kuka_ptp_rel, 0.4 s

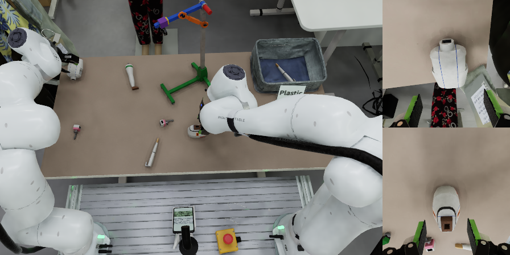R joints 56 -4 -15 -138 18 144 118, 386 -55 73, 0 25 -97, -100 0 0, 62. L joints -5 17 17 -113 -26 154 -143, 703 512 98, 43 -6 -90, 11 99 -1, 85. Camera -140 -8 1093, 45 -1 -89, -4 -100 -1

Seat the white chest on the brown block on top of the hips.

L: PTP_REL {A1 0.39, A2 2.75, A3 -1.03, A4 0.82, A5 -1.49, A6 2.47, A7 1.05}
L: GRIP(85.1)
